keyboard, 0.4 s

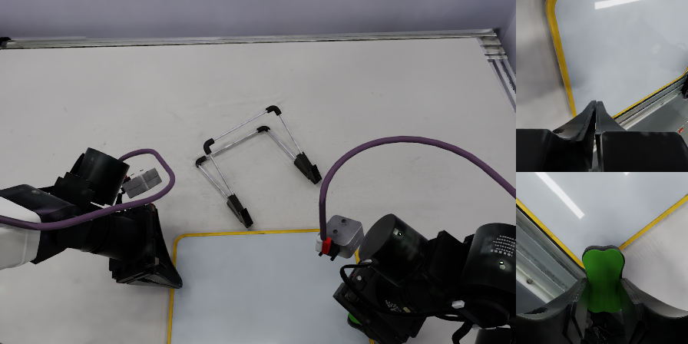R 155 636 207, -33 91 24, 60 1 80, 29. L -130 664 278, 55 82 16, 83 -56 4, 0. Camera 715, 0 82 58, 100 1 0

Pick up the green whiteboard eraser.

R> a17 r6 w20 k5 e6 j8 x29 L> d6 r10 w14 k1 q2 l6 z41
